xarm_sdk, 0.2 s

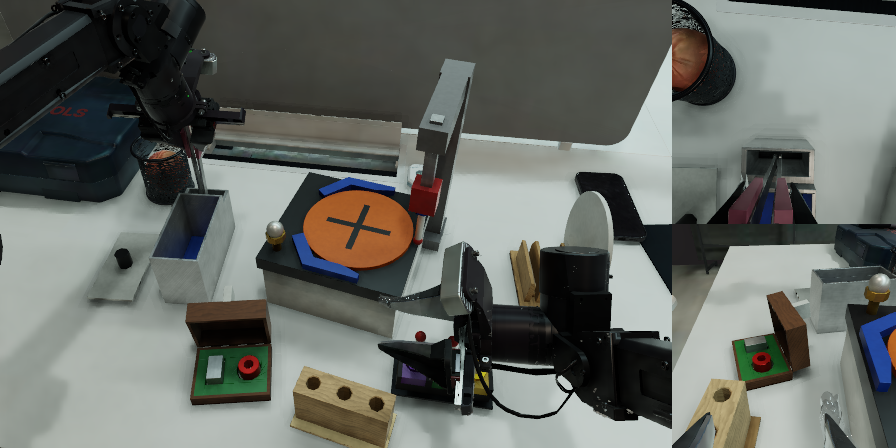R 306 -67 136, 3 98 -20, 100 -3 1, 49. L 526 249 175, 44 8 -89, 13 -99 -3, 19. Camera -26 -71 606, 70 15 -70, 20 -98 0
right.set_servo_cartesian([306.4, -67.3, 135.8, 178.5, -78.6, 89.9])
right.set_gripper_position(476)
left.set_servo_cartesian([525.7, 248.7, 174.6, -178.2, -26.8, 6.4])
left.set_gripper_position(186)

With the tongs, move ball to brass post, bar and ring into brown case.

right.set_servo_cartesian([306.5, -67.2, 135.8, 178.5, -78.5, 90.0])
right.set_gripper_position(481)
left.set_servo_cartesian([527.6, 247.7, 173.3, -178.8, -28.0, 6.8])
left.set_gripper_position(52)
